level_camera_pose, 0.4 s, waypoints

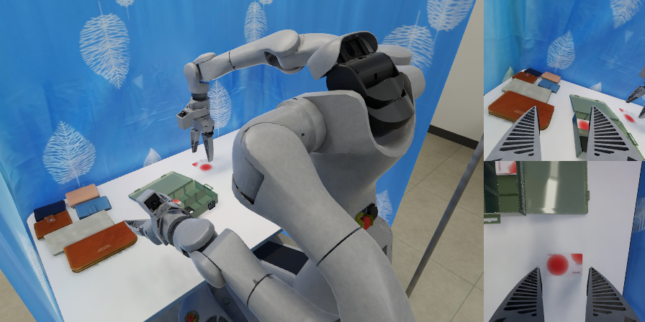R -159 697 1068, -2 100 -2, -72 0 69, 87. L -265 597 638, -59 40 70, 65 -29 70, 94. Camera 756, 0 56 83, 100 0 0
R460674517498600498428500569087 L434649409441540570565471570094

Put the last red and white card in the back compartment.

R460686517498600498428500569087 L434649409441540570565471570095
